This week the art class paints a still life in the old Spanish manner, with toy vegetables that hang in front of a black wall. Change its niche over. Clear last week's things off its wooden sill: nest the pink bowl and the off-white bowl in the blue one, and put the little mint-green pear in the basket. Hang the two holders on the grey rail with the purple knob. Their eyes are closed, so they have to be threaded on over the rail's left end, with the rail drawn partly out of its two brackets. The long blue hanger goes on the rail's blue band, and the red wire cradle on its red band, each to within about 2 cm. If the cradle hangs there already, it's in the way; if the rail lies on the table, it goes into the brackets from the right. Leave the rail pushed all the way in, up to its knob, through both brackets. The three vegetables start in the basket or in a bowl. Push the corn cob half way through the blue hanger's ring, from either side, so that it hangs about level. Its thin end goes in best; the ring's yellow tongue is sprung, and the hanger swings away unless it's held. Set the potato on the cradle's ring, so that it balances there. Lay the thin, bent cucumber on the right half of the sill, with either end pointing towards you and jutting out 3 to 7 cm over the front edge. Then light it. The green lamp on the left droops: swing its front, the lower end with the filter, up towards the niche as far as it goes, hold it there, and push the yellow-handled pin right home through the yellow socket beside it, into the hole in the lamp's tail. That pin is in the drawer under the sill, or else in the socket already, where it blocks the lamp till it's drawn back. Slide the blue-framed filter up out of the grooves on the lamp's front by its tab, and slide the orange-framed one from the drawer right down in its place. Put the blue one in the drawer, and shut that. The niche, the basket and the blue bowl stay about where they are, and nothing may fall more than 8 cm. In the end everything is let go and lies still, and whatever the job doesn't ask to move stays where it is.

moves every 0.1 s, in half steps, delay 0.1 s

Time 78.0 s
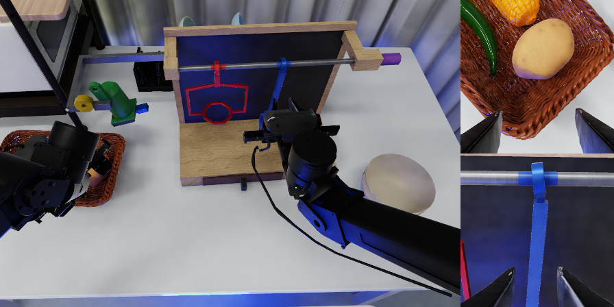C556 R526615359488503599599500512028 L428638325478583552563472572051

L438534491483482483505
L446530491487484485500
L448530493487482483500
L442532497485478479500
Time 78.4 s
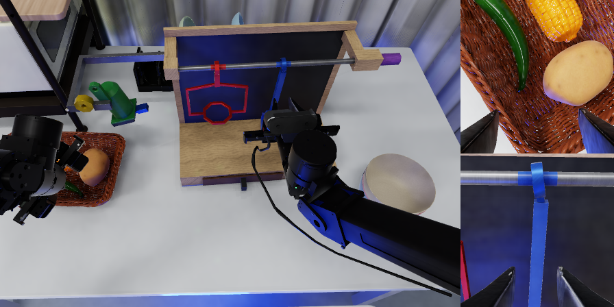C556 R526615359488503599599500512028 L417643325480588543550472582055

L454526497487484483500
L469518514489482483500
L472518533487478479500
L475522553485470475506
